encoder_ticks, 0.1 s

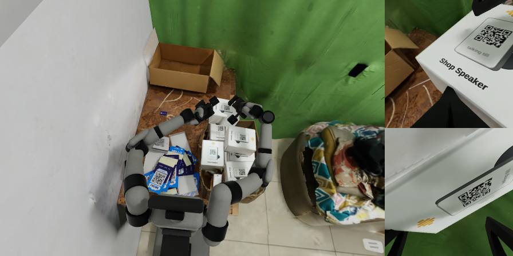R joints -42 39 -1 -85 -44 -56 -67, 614 -255 362, 60 30 -75, 31 78 55, 86. L joints -64 13 -50 -88 49 44 6, 599 -119 359, 69 -52 -51, -71 -63 -32, 0. Camera -118 -45 1298, 51 2 -86, 8 -100 2
1569,2496,2041,1085,1551,1409,1290,86,1323,2198,1481,1049,2603,2554,2118,0

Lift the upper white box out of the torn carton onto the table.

1499,2387,2000,1123,1483,1402,1295,85,1355,2245,1515,1021,2632,2520,2123,0
